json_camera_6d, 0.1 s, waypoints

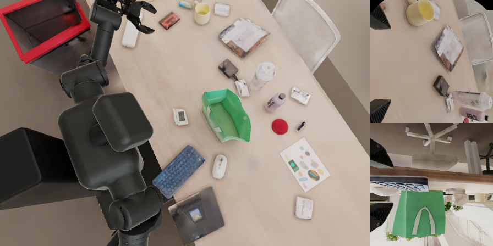R -145 366 1131, 61 -73 30, 7 -33 -94, 58. L -139 -511 1165, 81 18 55, -7 97 -22, 108. Camera 1215, 0 -25 -97
{"right": {"position": [-0.145, 0.366, 1.131], "rotation": [-0.786, -0.599, 0.153, 0.067, -0.328, -0.942], "gripper": 0.058}, "left": {"position": [-0.139, -0.511, 1.165], "rotation": [0.579, -0.142, -0.803, -0.067, 0.973, -0.221], "gripper": 0.108}}

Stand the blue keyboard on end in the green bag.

{"right": {"position": [-0.143, 0.370, 1.144], "rotation": [-0.781, -0.603, 0.163, 0.063, -0.335, -0.940], "gripper": 0.058}, "left": {"position": [-0.139, -0.511, 1.165], "rotation": [0.579, -0.142, -0.803, -0.067, 0.973, -0.221], "gripper": 0.108}}
